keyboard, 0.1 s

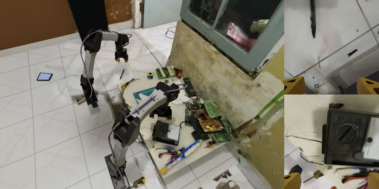R 103 775 418, -2 100 -1, 99 1 -15, 63. L -174 895 1046, 7 100 -1, 98 -7 -17, 51. Camera 938, 0 80 60, 100 0 0

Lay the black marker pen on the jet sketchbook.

L> a2 f8 w6 x1
